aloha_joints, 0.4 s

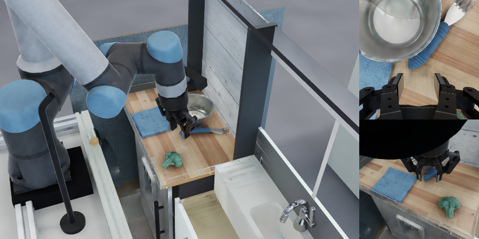R joints -209 -90 147 -152 -82 -52, 375 -17 39, 15 7 -99, 40 -92 0, 41. Camera 80 -820 811, 26 71 -65, 94 -35 0
[-3.646, -1.576, 2.565, -2.658, -1.438, -0.905, 0.48]

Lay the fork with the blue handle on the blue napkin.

[-3.626, -1.549, 2.551, -2.666, -1.451, -0.885, 0.48]
